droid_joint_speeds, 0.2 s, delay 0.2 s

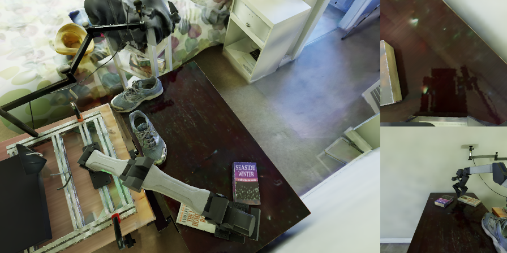R joints -50 153 142 -55 -4 -9, 374 -429 29, 33 -27 -91, -64 -77 -1, 73. Camera 234 -416 932, 20 40 -90, 90 -44 0

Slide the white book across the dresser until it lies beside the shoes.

[-0.02, -0.54, -1.00, 0.47, -0.01, -0.03, 0.00]
